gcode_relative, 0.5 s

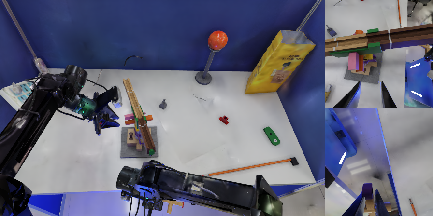R 138 -44 87, 4 -13 -99, 96 -27 7, 12. L 355 86 222, 0 -70 -71, -97 -17 17, 24. Camera -2 9 853, 54 -10 -84, -6 -99 8

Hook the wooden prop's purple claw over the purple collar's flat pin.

T1 G91 G1 X-7.0 Y-77.3 Z11.4 A13.1 B12.3 C-22.8 S0.0
T2 G91 G1 X-93.9 Y14.2 Z-38.5 A13.4 B-23.7 C-14.3 S25.4
